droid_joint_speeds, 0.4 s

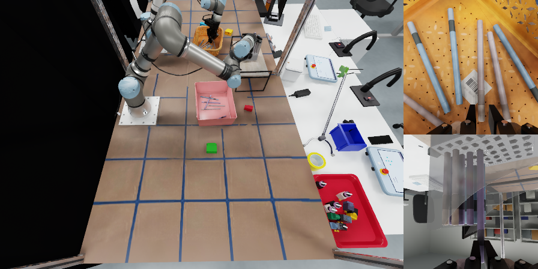R joints 90 -51 85 -182 -30 151, 762 -9 317, 42 86 -27, -90 44 0, 7. L joints -70 -114 -108 -66 84 -199, 499 385 27, -26 -22 -94, -64 77 0, 17. Camera 420 -1111 979, 0 49 -87, 100 -1 -1

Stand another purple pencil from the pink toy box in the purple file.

[0.00, 0.01, 0.00, -0.01, 0.00, 0.00, 1.00, 0.00, -0.01, -0.01, 0.02, 0.00, 0.00, 0.80]
